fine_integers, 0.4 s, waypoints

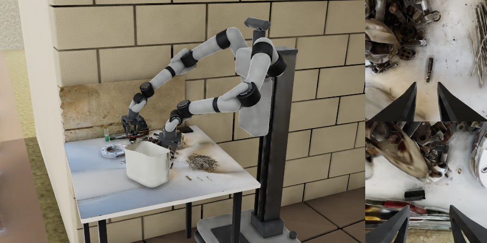R 545 -290 61, 14 -15 -98, 95 30 9, 50. L 443 48 72, -7 -18 -98, -92 40 -1, 26. Camera 986 1619 832, -34 -88 -34, -93 36 0
54542,-28961,6050,17445,23705,-546,5005,44335,4810,7187,16340,-24958,1654,2633

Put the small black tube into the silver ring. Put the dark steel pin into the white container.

53667,-30124,6050,17264,23933,-1240,5098,43890,4767,6387,15205,-25640,1452,2876
